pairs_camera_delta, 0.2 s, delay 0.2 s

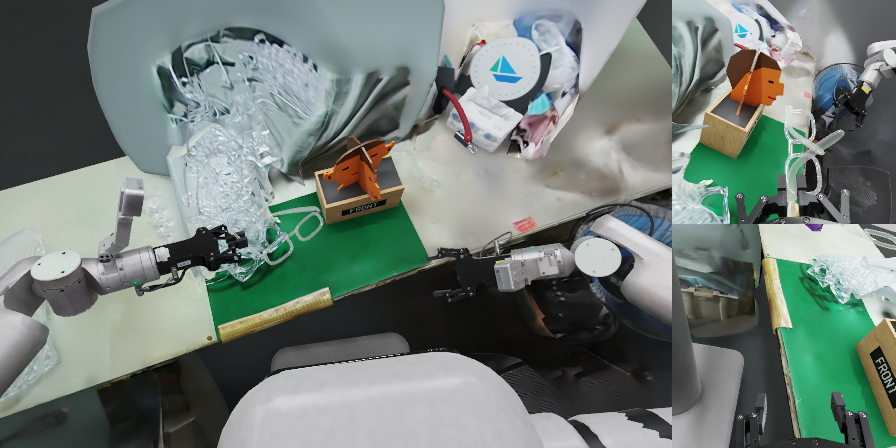R 200 100 718, -86 19 47, -18 -98 8, 61. L -168 28 644, 88 -24 41, 47 57 -67, 9. Camera 844, 0 -37 -93

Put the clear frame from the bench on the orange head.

R: position x=-5 y=-2 z=+2 rotation rx=-6.8 ry=-10.8 rz=+12.4 grip=+1 | L: position x=+17 y=-17 z=-9 rotation rx=-1.5 ry=+2.6 rz=-2.8 grip=-9
